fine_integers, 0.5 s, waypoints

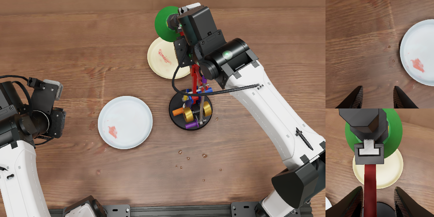R 434 -27 278, 64 16 -75, 26 -96 2, 32. L 268 326 213, 48 -8 -87, -22 -97 -3, 31. Camera 36 40 917, 32 1 -95, -2 -100 -1
43425,-2728,27773,-28460,-3966,-10774,3227,26768,32586,21284,29982,-3527,7835,3105

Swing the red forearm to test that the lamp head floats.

41444,-2894,31834,-27896,-3929,-11449,3254,26764,32580,21282,29965,-3534,7833,3190
